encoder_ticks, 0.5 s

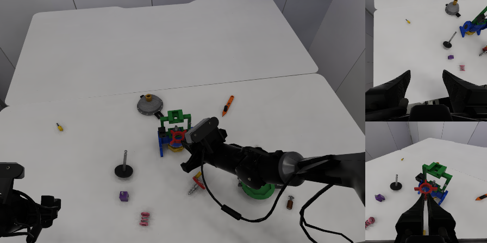R joints 38 108 -50 -1 -21 0, 372 -5 117, 66 55 -52, 63 -77 -1, 4. L joints 11 53 -33 -13 45 26, 221 318 173, 49 -6 -87, -11 -99 0, 72. Camera 14 44 688, 60 -6 -80, -10 -99 0
2478,3275,1480,2039,1806,2047,4,2170,2646,1673,1895,2561,2339,72

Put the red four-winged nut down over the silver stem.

2477,3276,1478,2030,1799,2049,0,2170,2646,1673,1895,2561,2339,73
